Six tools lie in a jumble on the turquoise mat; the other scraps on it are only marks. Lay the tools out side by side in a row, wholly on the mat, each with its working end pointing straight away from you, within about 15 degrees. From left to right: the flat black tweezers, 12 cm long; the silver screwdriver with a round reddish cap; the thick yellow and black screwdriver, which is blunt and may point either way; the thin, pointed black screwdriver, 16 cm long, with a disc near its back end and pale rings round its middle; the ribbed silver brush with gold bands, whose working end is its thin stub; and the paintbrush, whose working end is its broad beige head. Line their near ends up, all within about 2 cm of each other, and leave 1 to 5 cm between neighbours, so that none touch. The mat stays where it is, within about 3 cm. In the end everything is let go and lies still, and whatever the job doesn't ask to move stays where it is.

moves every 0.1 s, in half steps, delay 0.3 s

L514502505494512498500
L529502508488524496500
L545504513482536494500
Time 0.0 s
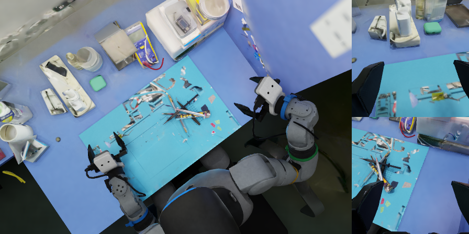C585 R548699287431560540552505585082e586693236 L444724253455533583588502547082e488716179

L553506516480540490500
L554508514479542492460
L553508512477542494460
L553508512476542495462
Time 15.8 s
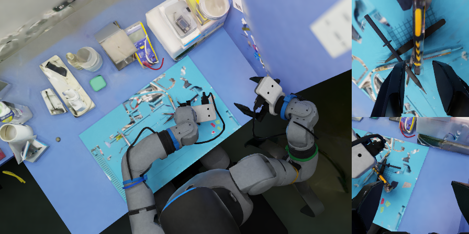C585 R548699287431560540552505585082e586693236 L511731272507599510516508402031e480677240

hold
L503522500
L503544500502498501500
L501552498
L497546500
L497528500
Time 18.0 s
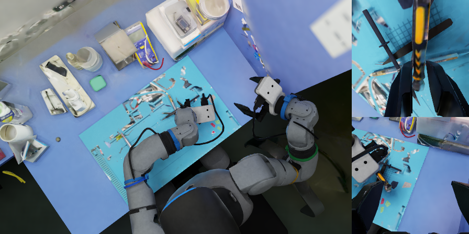C585 R548699287431560540552505585082e586693236 L511735272505599512516511402016e481680239

L502494501
L502496501
L502496501
L500496503
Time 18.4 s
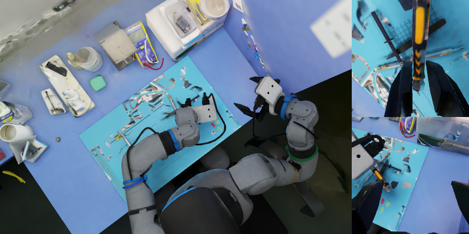C585 R548699287431560540552505585082e586693236 L511731272506599512516511402016e480676240

hold
hold
hold
hold
L481502496497512498490
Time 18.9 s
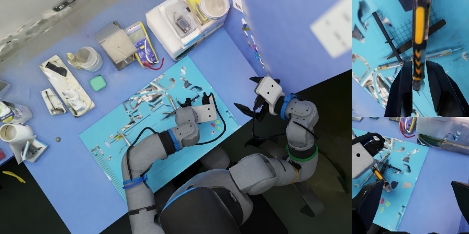C585 R548699287431560540552505585082e586693236 L511730272506599512516510402016e480676240

L463506493495526496490
L449510485494540495490
L450512481495550494490
L444510482494550495490
L447510481494552495490
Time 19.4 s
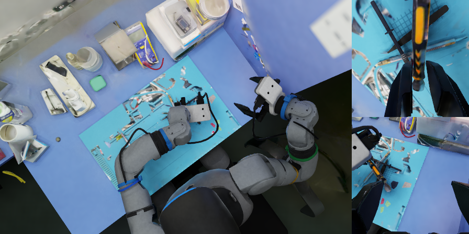C585 R548699287431560540552505585082e586693236 L506731272509599509510508401016e475675239

L451512479494552495490
L447510481494550495490
L445512480492548497490
L445510480494546498490
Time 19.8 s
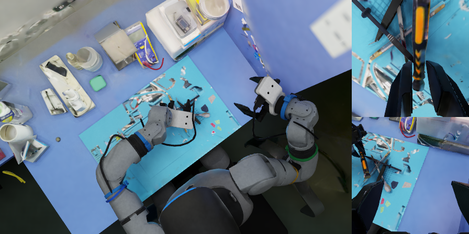C585 R548699287431560540552505585082e586693236 L496732269514599502482505402016e464673234

L444510479494546498490
L443510476494546498490
L443510476494546498490
L442508475496544499490
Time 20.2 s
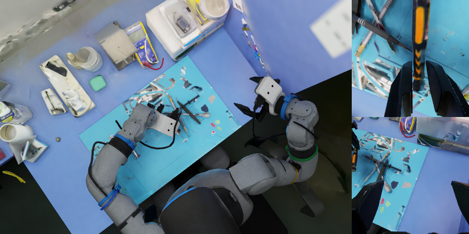C585 R548699287431560540552505585082e586693236 L486733266516599495456503410016e459673230

L444512474497544498490
L449514475497540498490
L464512481497528498490
L478518486498518499490
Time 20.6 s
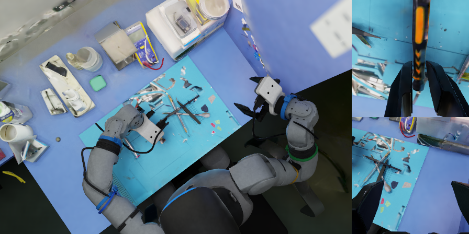C585 R548699287431560540552505585082e586693236 L476735263514598489434501425016e457674228

L487526491498512499490
L489530492497508500490
L489524495497506500490
L492520494499506502490
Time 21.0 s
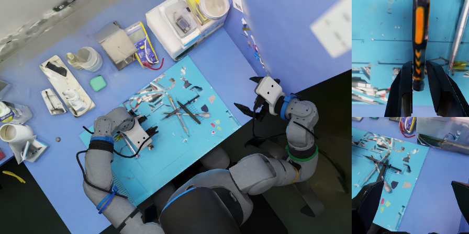C585 R548699287431560540552505585082e586693236 L470737260513598486423501437016e457676228

L494514495
L496516495
L498518496
L498520496
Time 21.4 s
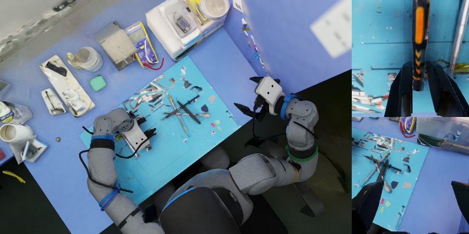C585 R548699287431560540552505585082e586693236 L469741260513598485420501440016e458678229

L498514496
L498510496
L500506497
L500504497
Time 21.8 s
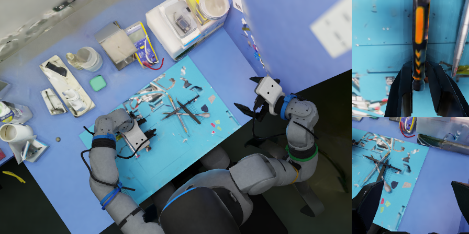C585 R548699287431560540552505585082e586693236 L469743259512598485420501441016e459679229

L501504496
L501504496
L501502496
L500502497
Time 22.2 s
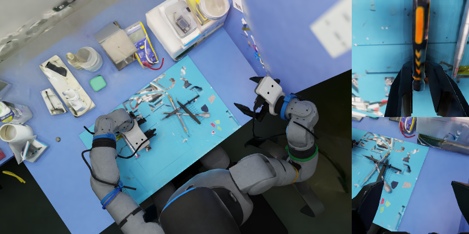C585 R548699287431560540552505585082e586693236 L469744260512598485420501441016e460680229

hold
hold
hold
L500500500498500499514
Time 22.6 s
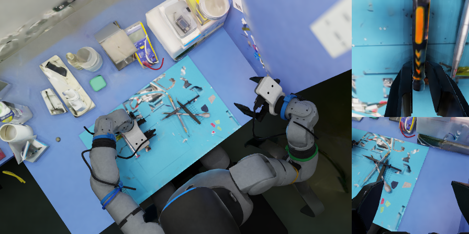C585 R548699287431560540552505585082e586693236 L468744259512598485420500440016e460680229

L500500500498500499514
L502482501500500500511
L500464503
L512456511503486502500
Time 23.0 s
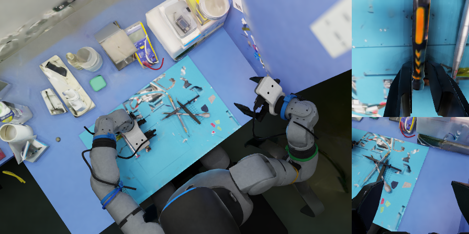C585 R548699287431560540552505585082e586693236 L469744259512598484420500441022e459680229

L526456519504472501500
L537470524504460501500
L540480527505456504500
L539486528504454505500
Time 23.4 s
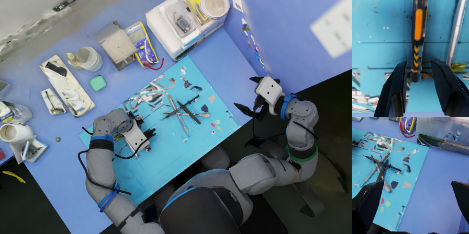C585 R548699287431560540552505585082e586693236 L469739259512598485423499437028e457677228

L534486527504452505500
L534486527505452504500
L537486527505452504500
L539486528504454505500
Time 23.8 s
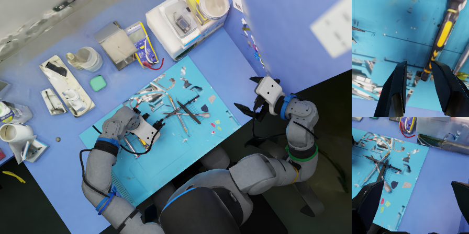C585 R548699287431560540552505585082e586693236 L475737262513599489441499419028e456675227

L538486530504452505500
L538486530504452505500
L536486529504452505500
L537486527504452505500
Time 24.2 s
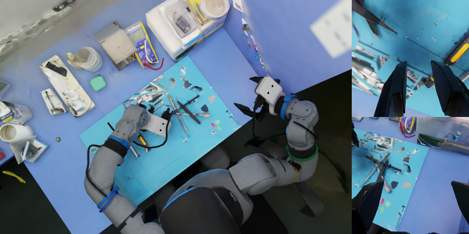C585 R548699287431560540552505585082e586693236 L481736266512599493466497406028e458675229

L533486526504452505500
L536484526504452505500
L536484526502452504500
L533484526501450506500
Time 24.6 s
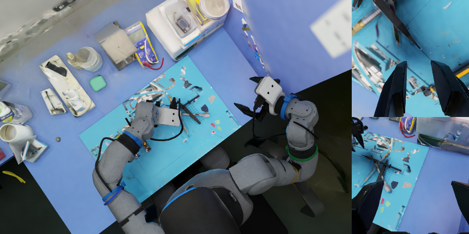C585 R548699287431560540552505585082e586693236 L487735269510599496493496400028e463675233

L534486525501452506500
L519488519502466504500
L515490516503470502500
L514490518502472501500
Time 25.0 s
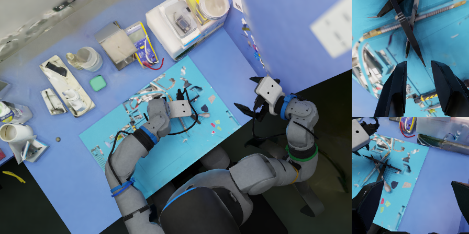C585 R548699287431560540552505585082e586693236 L495733272507600497520496402028e471676237

L521490518500472503500
L514490515500478503500
L511492513502480501500
L512492511502482501500
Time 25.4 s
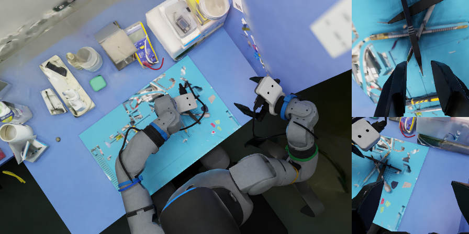C585 R548699287431560540552505585082e586693236 L498733274506600498537495407028e477676239

L516492512502482501500
L513492512500480503500
L507494510502486501500
L500494507502492501500
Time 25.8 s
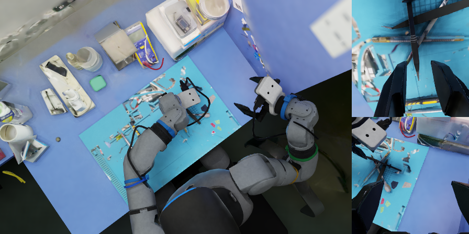C585 R548699287431560540552505585082e586693236 L501732275506600497548495412028e482676240

L498496506
L498496506
L498496506
L501496506
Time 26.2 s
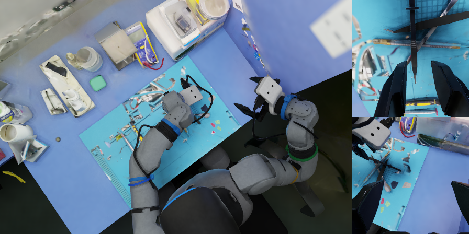C585 R548699287431560540552505585082e586693236 L502732275505600497554495416028e485676241

L502498504
hold
hold
hold
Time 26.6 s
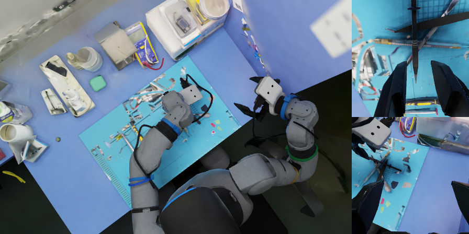C585 R548699287431560540552505585082e586693236 L502731276505600497554495416028e485676241

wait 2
L503520502503498502500
L507540507505496504500
L503550507505494504500
L495546506
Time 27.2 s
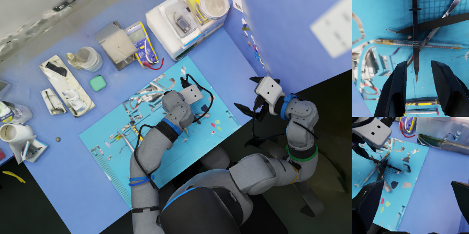C585 R548699287431560540552505585082e586693236 L502731276505600498555496416028e486676241

L492528504
L494514501
L498506499
L500506497
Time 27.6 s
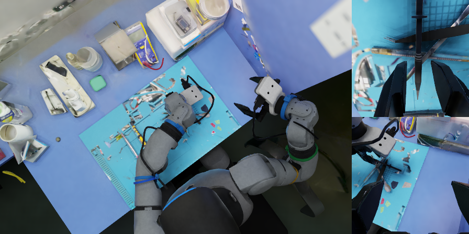C585 R548699287431560540552505585082e586693236 L503739277504600500557498418028e489680240

L497504498
L500504497499502502472
L500504497499502502472
L498502499499500502484
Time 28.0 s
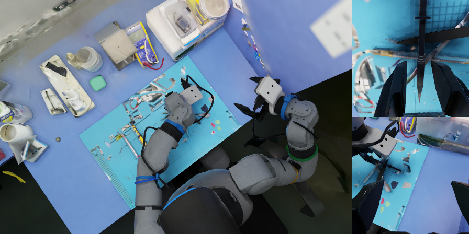C585 R548699287431560540552505585082e586693236 L503739277504600501557498418028e490681240

hold
hold
hold
L500490500
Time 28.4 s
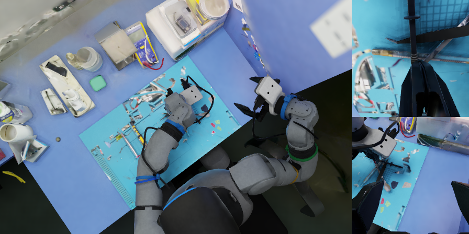C585 R548699287431560540552505585082e586693236 L503740277503600501557499418000e490681240

L500480500
L501464498
L501454498
L504466498
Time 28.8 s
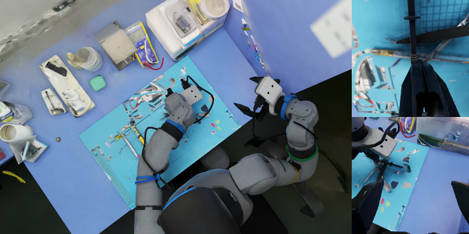C585 R548699287431560540552505585082e586693236 L503739277502600500556499417000e490680240

L507484497
L504496498
L502496501
L502496501
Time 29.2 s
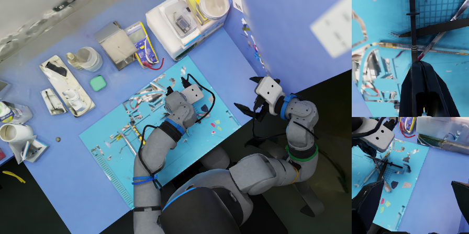C585 R548699287431560540552505585082e586693236 L503733277502600501556500417000e488677241

L502496501
L502496501
hold
hold
hold
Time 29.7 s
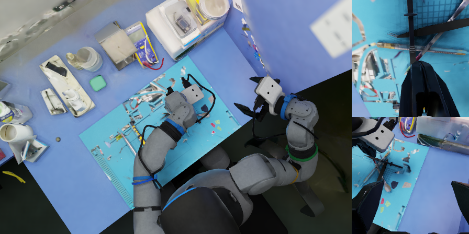C585 R548699287431560540552505585082e586693236 L503733277502600500556499417000e488677241

hold
L503504510509498494525
L505508516517494490525
L510526517517494490518
L511540515515496493500
L503530512510498497500
